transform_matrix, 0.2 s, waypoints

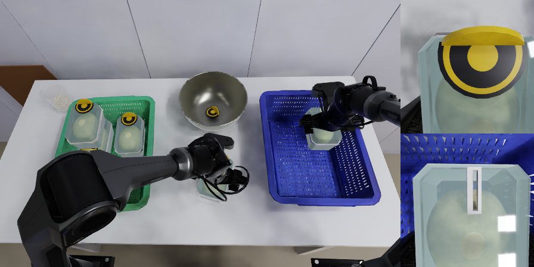R 396 -323 65, 22 -10 -97, 0 -99 10, 82. L 244 -6 52, 14 -3 -99, -28 -96 -1, 82. Camera 1 5 728, 50 4 -87, 2 -100 -4
right matrix: 0.975 0.000 0.220 0.396 0.023 -0.995 -0.099 -0.323 0.219 0.102 -0.970 0.065; gripper: 0.082
left matrix: 0.949 -0.284 0.139 0.244 -0.283 -0.959 -0.027 -0.006 0.141 -0.014 -0.990 0.052; gripper: 0.082

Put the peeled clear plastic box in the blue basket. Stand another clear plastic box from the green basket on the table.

right matrix: 0.970 -0.004 0.244 0.401 0.020 -0.995 -0.097 -0.321 0.243 0.099 -0.965 0.054; gripper: 0.070
left matrix: 0.944 -0.297 0.143 0.244 -0.295 -0.955 -0.029 -0.007 0.145 -0.015 -0.989 0.040; gripper: 0.071
